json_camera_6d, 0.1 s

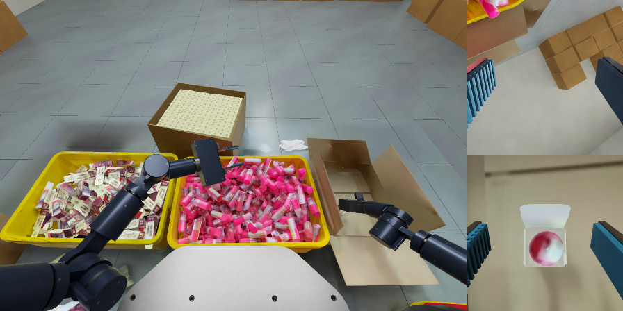R 514 214 910, 5 10 99, 99 8 -6, 59. L 14 3 768, 85 -18 49, -29 -94 17, 60. Base. Camera 989, 0 -62 -79
{"right": {"position": [0.514, 0.214, 0.910], "rotation": [0.089, -0.991, 0.100, 0.995, 0.083, -0.058], "gripper": 0.059}, "left": {"position": [0.014, 0.003, 0.768], "rotation": [-0.434, 0.286, 0.854, -0.294, -0.941, 0.167], "gripper": 0.060}, "base": [0.000, 0.000, 0.000]}

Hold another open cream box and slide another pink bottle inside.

{"right": {"position": [0.514, 0.214, 0.910], "rotation": [0.089, -0.991, 0.101, 0.995, 0.084, -0.058], "gripper": 0.058}, "left": {"position": [0.014, 0.003, 0.768], "rotation": [-0.434, 0.287, 0.854, -0.294, -0.941, 0.167], "gripper": 0.059}, "base": [0.000, 0.000, 0.001]}
